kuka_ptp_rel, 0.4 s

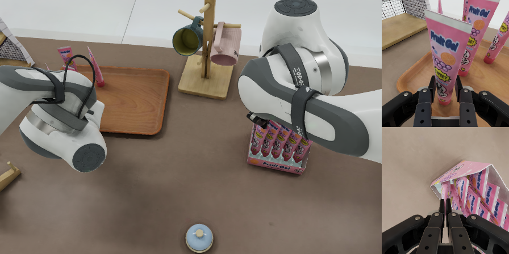R joints 64 11 -36 -108 5 118 -21, 517 -113 155, 1 0 -100, 76 -65 1, 5. L joints -13 4 -3 -142 113 138 -146, 572 432 59, 71 50 -50, 58 -81 1, 33. Camera 2 2 851, 57 7 -82, 12 -99 -1

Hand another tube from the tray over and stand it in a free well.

R: PTP_REL {A1 0.18, A2 -0.54, A3 -0.09, A4 -0.62, A5 -0.12, A6 0.21, A7 0.08}
R: GRIP(0.3)
L: PTP_REL {A1 -0.15, A2 -0.05, A3 0.15, A4 0.00, A5 -0.10, A6 0.04, A7 0.06}
L: GRIP(34.0)
